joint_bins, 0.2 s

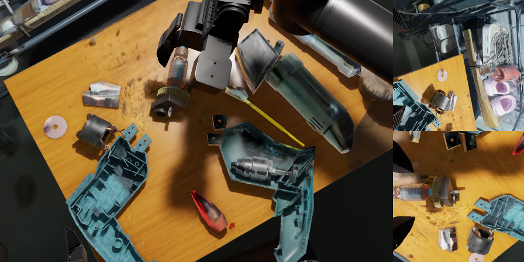R joints -41 -28 51 -71 34 -31 73, 440 -82 93, -6 36 -93, 55 79 27, 60. L joints 58 11 4 -142 6 26 -3, 262 229 140, 80 -13 -58, -16 -99 0, 94. Camera 177 -2 1037, 16 -6 -99, -36 -93 0

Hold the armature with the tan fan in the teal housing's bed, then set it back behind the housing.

129 132 131 136 135 126 120 159 128 128 128 128 128 128 128 255
